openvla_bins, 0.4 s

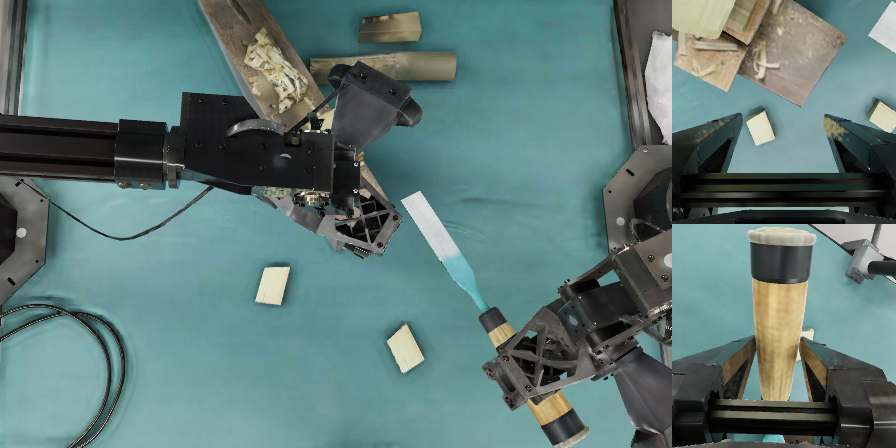R 197 147 603, -13 52 84, -85 38 -37, 32. L -9 -13 652, 6 14 99, 86 49 -12, 62. Camera 797, 1 -19 -98

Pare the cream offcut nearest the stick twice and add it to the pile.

128 128 128 128 128 128 0 117 145 139 132 143 183 255
